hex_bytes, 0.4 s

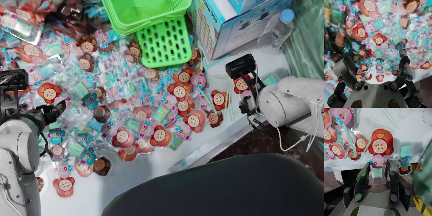R 236 1054 231, -12 97 23, 89 0 45, 42. L -303 958 196, -7 83 55, 99 0 12, 120. Camera 1123, 0 98 20, 100 0 0

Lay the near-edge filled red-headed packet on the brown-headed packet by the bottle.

7FC8488007F07FD857AE2800800800800800800000
